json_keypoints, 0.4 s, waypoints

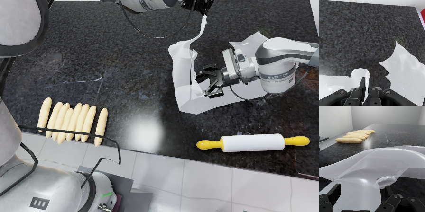R 494 21 50, -27 90 -33, 96 29 0, 81. L 729 32 219, 36 -39 -85, -18 -92 35, 9. Camera 78 -15 717, 39 22 -89, 24 -96 -13
{"right": {"points": [526.4, -88.0, 89.3, 445.8, 6.1, 49.7, 542.1, 35.1, 50.0]}, "left": {"points": [685.8, 79.0, 321.0, 726.7, 19.0, 224.4, 731.9, 45.2, 214.5]}}

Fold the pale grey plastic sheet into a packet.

{"right": {"points": [524.1, -93.5, 91.8, 440.8, -2.2, 51.5, 535.7, 29.5, 51.4]}, "left": {"points": [692.1, 77.4, 321.0, 731.0, 18.9, 223.2, 734.9, 37.3, 215.8]}}
